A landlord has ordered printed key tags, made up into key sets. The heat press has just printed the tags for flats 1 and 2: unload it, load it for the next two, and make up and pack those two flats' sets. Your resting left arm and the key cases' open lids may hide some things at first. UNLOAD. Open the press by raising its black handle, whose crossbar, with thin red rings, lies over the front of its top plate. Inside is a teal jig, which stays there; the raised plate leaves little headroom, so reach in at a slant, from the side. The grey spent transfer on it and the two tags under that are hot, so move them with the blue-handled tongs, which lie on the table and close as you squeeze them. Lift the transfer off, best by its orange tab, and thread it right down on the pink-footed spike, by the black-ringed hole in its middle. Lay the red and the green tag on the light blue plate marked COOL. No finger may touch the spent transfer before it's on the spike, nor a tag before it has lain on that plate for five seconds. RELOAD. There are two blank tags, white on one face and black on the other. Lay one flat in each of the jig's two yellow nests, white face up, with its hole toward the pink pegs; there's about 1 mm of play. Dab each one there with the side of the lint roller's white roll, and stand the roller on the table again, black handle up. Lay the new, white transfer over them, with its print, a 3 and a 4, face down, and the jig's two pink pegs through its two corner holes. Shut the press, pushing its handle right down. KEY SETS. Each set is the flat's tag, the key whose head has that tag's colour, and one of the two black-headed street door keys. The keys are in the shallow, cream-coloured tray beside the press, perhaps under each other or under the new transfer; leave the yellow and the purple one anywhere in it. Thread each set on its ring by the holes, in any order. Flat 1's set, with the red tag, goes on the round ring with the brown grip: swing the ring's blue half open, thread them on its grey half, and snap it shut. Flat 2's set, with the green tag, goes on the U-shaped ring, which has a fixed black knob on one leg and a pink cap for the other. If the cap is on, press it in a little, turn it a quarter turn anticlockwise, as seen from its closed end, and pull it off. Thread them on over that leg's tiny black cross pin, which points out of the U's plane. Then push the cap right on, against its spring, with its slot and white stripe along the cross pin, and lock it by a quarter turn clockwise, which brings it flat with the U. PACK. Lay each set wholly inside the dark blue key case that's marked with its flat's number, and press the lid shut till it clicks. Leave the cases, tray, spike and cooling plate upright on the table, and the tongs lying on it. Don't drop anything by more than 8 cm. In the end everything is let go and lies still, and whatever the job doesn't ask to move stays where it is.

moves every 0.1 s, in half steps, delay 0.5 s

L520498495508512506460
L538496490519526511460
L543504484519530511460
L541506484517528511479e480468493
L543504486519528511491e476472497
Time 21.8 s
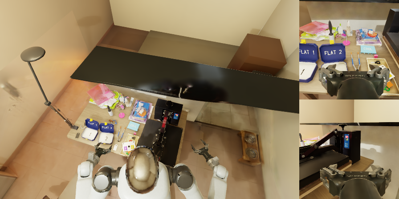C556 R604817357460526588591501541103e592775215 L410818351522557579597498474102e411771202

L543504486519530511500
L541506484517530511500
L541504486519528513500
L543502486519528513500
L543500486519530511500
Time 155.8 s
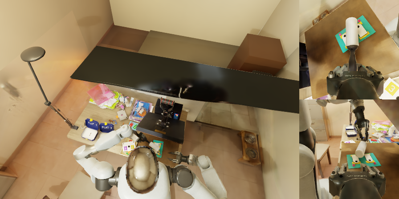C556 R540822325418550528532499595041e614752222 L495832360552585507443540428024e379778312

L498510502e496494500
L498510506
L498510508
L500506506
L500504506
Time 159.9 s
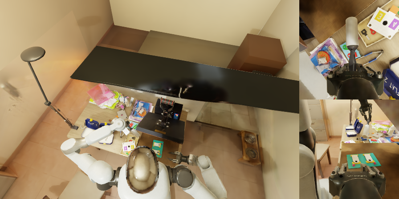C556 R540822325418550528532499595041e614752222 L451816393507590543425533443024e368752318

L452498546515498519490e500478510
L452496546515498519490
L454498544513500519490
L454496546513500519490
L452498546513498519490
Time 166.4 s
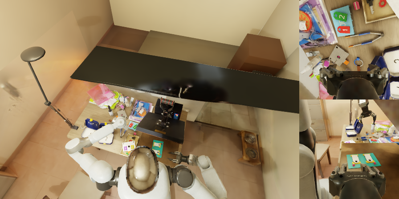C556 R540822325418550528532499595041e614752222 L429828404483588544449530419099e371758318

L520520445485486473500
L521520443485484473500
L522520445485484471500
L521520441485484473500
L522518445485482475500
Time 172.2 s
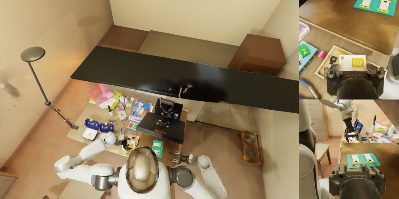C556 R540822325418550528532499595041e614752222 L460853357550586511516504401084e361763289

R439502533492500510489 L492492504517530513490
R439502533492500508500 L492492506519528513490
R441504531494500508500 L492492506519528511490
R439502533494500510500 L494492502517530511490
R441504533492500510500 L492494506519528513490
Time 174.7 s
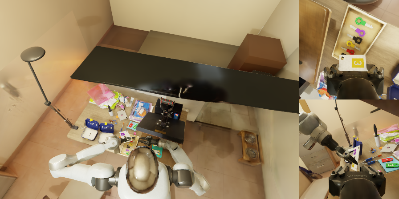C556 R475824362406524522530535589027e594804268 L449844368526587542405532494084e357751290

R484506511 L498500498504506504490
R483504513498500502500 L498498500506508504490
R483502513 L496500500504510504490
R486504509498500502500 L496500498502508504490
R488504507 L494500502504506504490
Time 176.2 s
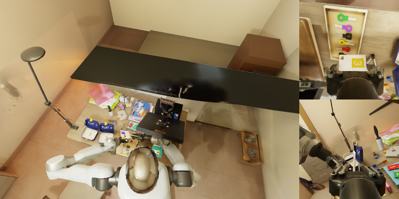C556 R460825371404518522527543586027e583810280 L447843370528583548404519523084e355747287

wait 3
R482504507
R468508511498498500500
R468504507
R476506507
R478506507
R478506505
R482504505498498500500e499498520
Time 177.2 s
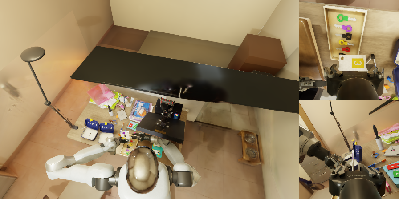C556 R459826372404518522528544586027e582810281 L447843370528583548404518523084e355747287

R486504503e505496520
R490504504
R488504503
R484500503
R488500501
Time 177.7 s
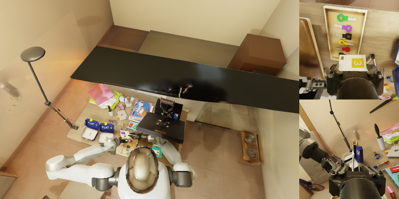C556 R453827374404518521527544586027e578811284 L447843370528583548404518523084e355747287

R494500500
Re506496508
R498500500500500500474e506496506
R500502498500500500474
R500500498500500500485
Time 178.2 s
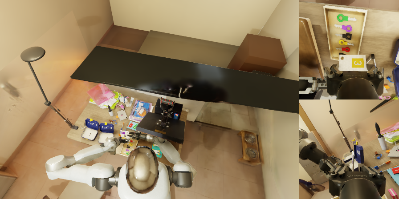C556 R450828375404518520526545585027e577811288 L447843370528583548404518523084e355747287

hold
hold
hold
hold
hold
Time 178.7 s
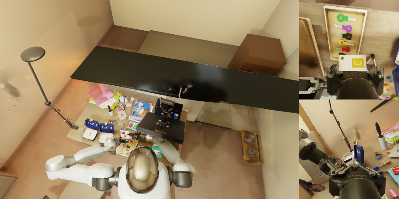C556 R449828375404518520526545585003e578811289 L447843370528583548404518523084e355747287

hold
hold
L500500502502502500516
L500500500502502500516
L500502500500500500513
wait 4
L493476484498498498500
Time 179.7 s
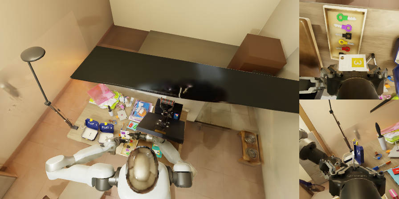C556 R449828375404518520526545585003e578811288 L447843370528583549405518524097e355746286

L487450471496496498500
L484434467496498498500
L497456480
R510494496516498499498 L497468482490492494500
R518488489532496497498e536486498 L497466472477482489500
R523486485536496494498e542484496 L491466480477478489500
R521482485536496494498 L491480484477480487500
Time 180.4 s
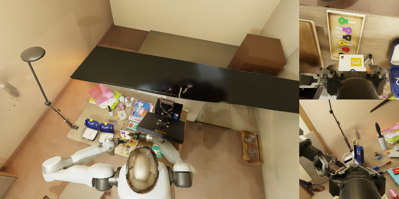C556 R449828375404518520526545585003e578811288 L445839367527584547404519521099e354742284

R521480485538496496498 L489488484475480487500
R523482483538496496498 L483488489475478489500
R523484483536496494498 L487488489475478489460
R523482483536496494498 L487488489475478489460
R521480481536496496498 L490488490475480489460
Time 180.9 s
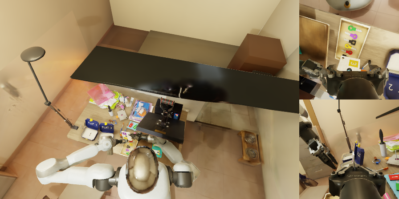C556 R453825373404516521525525594003e584808288 L444830359530588536405530505099e352734279

R523482481536496496498 L490488492474480491476
R523484481536496494498 L492490494473478489488
R525484481536496494498 L500488496475478487495
R525484479536496496498 L500490498475478489500
R527486481536496496498e519488475 L504488500475478489500
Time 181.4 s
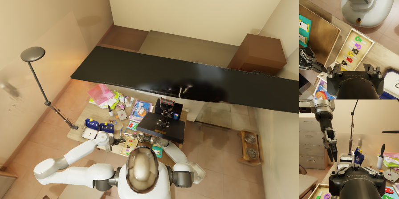C556 R458822369404513523522494597003e592805285 L442827353535591521410539480070e352732278

R531488481536496494498e519488473 L506488502473478489500
R533488480536496494498 L506488504473478489500
R533492478536496496498 L510488506475478489500
R533494478536496496498 L512490507473480489500
R535498478536496494498 L516488507473480487500e507532520
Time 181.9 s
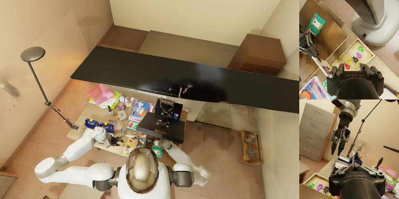C556 R465818364403510523517461590003e599801282 L442825350542590505421540453046e352734280

R537496478536498494498 L517488511473478489500
R537496476536498494498 L521490511473478489500
R535498474536496494498 L525488513473478487500
R535498478536496496498 L525488515473478487500
R537498478534496496498e532466491 L527488517473478489500
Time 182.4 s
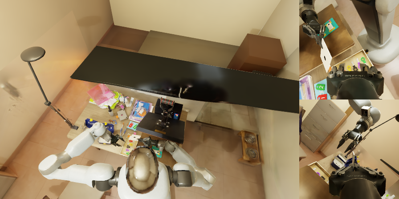C556 R474816358403507522510430570003e605796275 L446821349554584490438531428046e354739285

R537502476534496494498e540458498 L531488517473480489500
R537504472536494492498 L531488517473480487500
R519500481520496497498 L517494511484488493500
R517500487516498497498e526470509 L512496509486490495500
R521498485522498497498e533460517 L522492509482486493500
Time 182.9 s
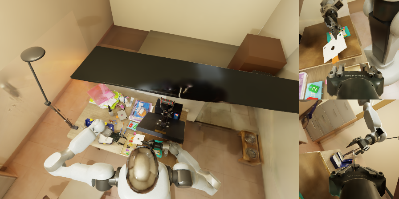C556 R483816352402505521505410543003e610791268 L453818351566573482457517411046e356746290

R523502485522496495498 L520494509484488493500
R510500492512498497498 L510498506490494496500
Re517480521 L508498506492494498500
Re519476529 L512494505490492496500e500494510
L512494507492492496500e500492510
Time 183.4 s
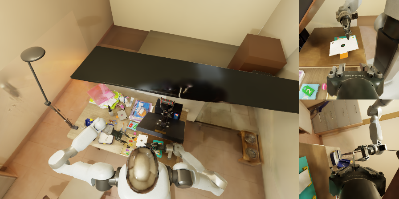C556 R489816348402504519501402522003e617784267 L459815354574564479469504405046e358751294

R500496498 L508498508492494496500
R500494500 L510496508492494496500
Re511482524 L512498505492494496500
Re513480529 L508498504494496498500
hold
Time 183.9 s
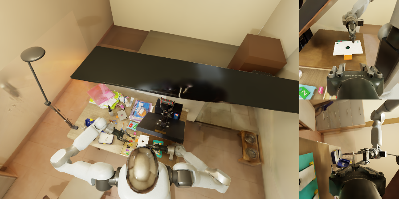C556 R492817346402505518498401512003e622777271 L463814356579558478477493403046e359752297

hold
hold
hold
hold
hold
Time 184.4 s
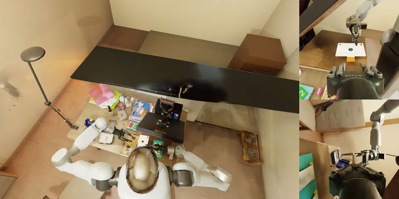C556 R492816345402504518498401512003e624775274 L465813357581554478482488402046e359753298

hold
hold
hold
L518508497
L532514497500500498500
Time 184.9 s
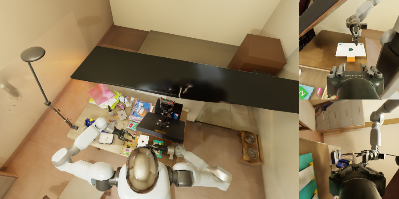C556 R492816345402504518498401512003e624774274 L465813357581554478482488402046e359753298

L528512493
L520512495
L520512497
L520512495
L514510495
L510506496502500498500
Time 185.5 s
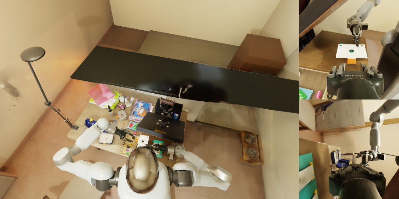C556 R492816345402504518498401512003e624774274 L469814357582554478482488402046e360755300

L510506496
L510508496
L512508495
L510508494
L506504496
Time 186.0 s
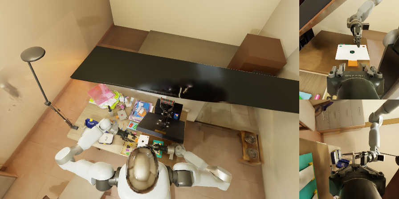C556 R492816345402504518498401512003e624774274 L473817357582553478482488402046e362757301

hold
L502502498500500502472
L500502498500500502472
L502500500500502500481
L500500500500502500489
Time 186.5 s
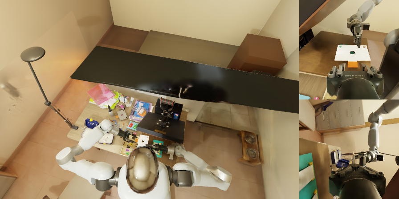C556 R492816345402504518498401512003e624774274 L476818356582553479482489402046e362758301

L500500500500500500489
L500500498500500500489
hold
hold
hold
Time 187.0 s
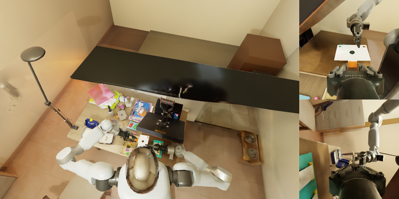C556 R492816346402504518498401512003e624774274 L476819356582553478482488402029e362758302

hold
R500500500500500500522
R500500500500500500522
R500502500500500500517
R500502500500500500505
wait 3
R528500495
R554500492
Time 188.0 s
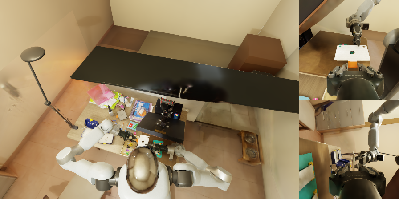C556 R492816346402504518498401512023e624774274 L476818355582553478481488402029e362758302

R566508489492502498500
R563508487484506497500
R551508486474510497500e530430501
R535504482468512497500e526432505
R529506479466510498500
R529506479466510498500
R529508479466510498500 L528508495504500500490
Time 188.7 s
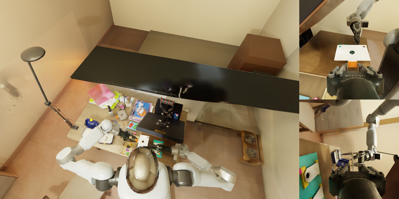C556 R502816344402504519499401516023e628766273 L476819355582553478481488402029e362758302

R527506479466510498500 L553516488506500500490
R529506479466510498500 L571518473506504498490
R529506479466512498500 L569518475506504498490
R529506479466512498500 L569518477506504498490
R529506479466510498500 L569518477508502498490
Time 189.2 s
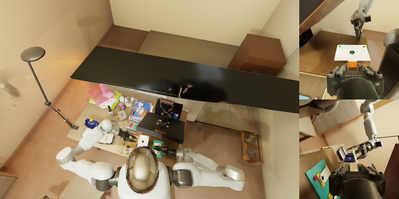C556 R512817341405512527501410544023e634750273 L477819356582553479482489402029e363759302

R529506479466510498500 L569516477508502500490
R529506477466510498500 L567516475506504500490
R527504477466510500500 L559524479504504498490e530544507
R529504479466510500500 L547536482504502498490e528544501
R529506477466510498500 L532540491
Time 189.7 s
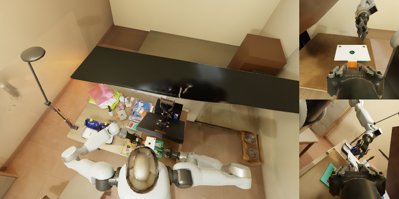C556 R520819337408523533507428569023e636735275 L493824352582554482481495402029e367765305

R529506477466510498500 L520542495
R529504477466510500500 L510528498
R531504479466512498500 L504510500
R527504479468510497500
R521504481472508499500
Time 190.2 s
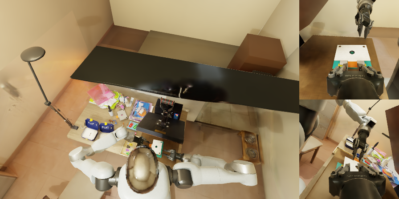C556 R527820333412532534514451586023e636722277 L506830348582554483480500402029e373774308

R519502485478506499500
R510500492490502498500
R508500494492502500500
R508500492488504501500
R512502491488504499500
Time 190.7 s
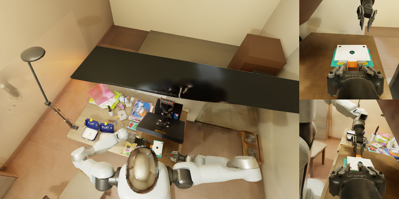C556 R535821328416544531525481595023e634709281 L508836347582554483480500402029e375777308

R512502491488504499500
R512502491486504501500e498490492
R508502492490502500500e499494488
R506502500
hold
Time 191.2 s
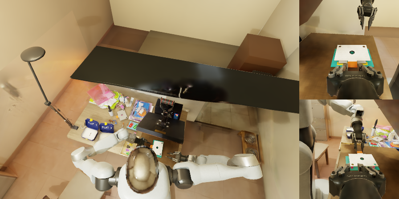C556 R539822326417548529529492595023e633704283 L509836347582554483480500402029e375777308

hold
hold
hold
L500506500
L500512500
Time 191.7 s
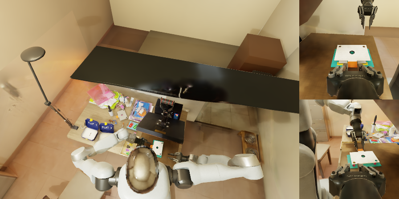C556 R540822325418550527531499595023e632702282 L509836347582554483480500402029e375777308

L498514498
L498514496
L500512496
L500512496
L500512496
L500508498
L500504496
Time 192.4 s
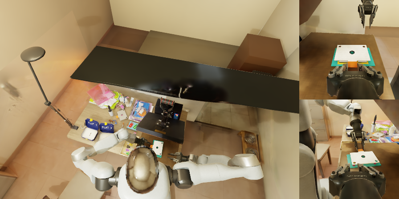C556 R540822325418550527531500595023e632702282 L509837348583554483480501402029e376777308

L500504496498498500517
L500504496498498500517
L498502498498500500513
hold
hold
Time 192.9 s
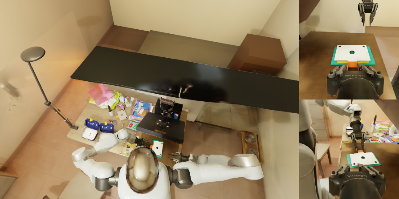C556 R540822325418550527531500595023e632702282 L509839348583554483480501402029e376778308

hold
hold
hold
hold
hold
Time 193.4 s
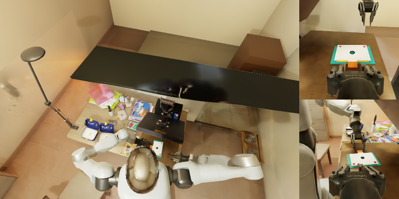C556 R540822325418550527531500595023e632701282 L509840348583554483480500402044e375777307

hold
R517484487498502500500 L488472503
R535468474498504500500 L478444505
R537468470 L469432517502500498527
R529474473498504500500 L467438522502502496527
R525474477e490472458 L463444526502500496518
R523474475500502502500e496486416 L463444528502500496505
R525474485502506504500 L463446528502502494500e488486491
R527476487502506502500 L463446532502500494500e490488490
R520484493 L473470523
R518484491504504502500e491504426 L473468521502500498500
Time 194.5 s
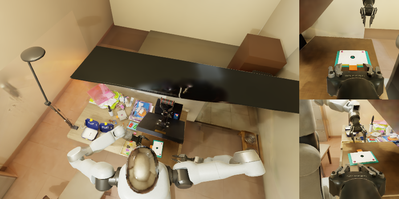C556 R549816319419551529534501594023e628691283 L502827351584552483480500402069e371772306

R523478483e486510405 L467452523500502494500
R531478487502506502500 L460444536
R520486495 L473468525
R518486489502502502500e483512437 L477466523502500496500
R523480481504502504500e476518415 L469454523
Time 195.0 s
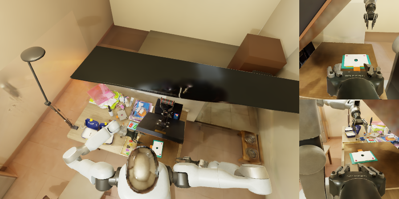C556 R554811314419550531536502593023e625688265 L494814356586548482479501402071e368767305

R533478486506506502500 L462444536502500496500
R520486491 L477464525
R520486489502504502500e478512449 L481464525502498496500
R523480481e471518435 L477448525500500494500
R533480482504506502500 L472438535502500494500
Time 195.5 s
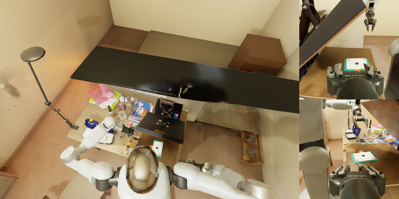C556 R559806310418548532537502593023e622689248 L488804361587545481478502403071e366764305

R520488491 L483464525
R520488489 L491462522502500498500
R523480483502502504500e472520451 L495446524500502496500
R531480481504504502500e465524443 L494430534502502494500
R522490489 L495458522
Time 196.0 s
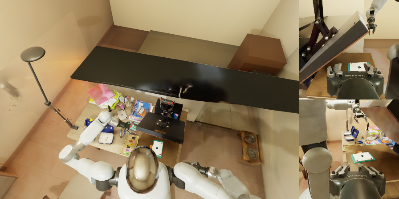C556 R566801305418545536541501591023e615692231 L480790368589541480477503403071e365761307

R510498498 L503458522502500496500e503478520
Re484534467 L509444524500502496500e505474528
Re478544455 L507434530502502496500
R500498506 L505460518
L511460516502500496500
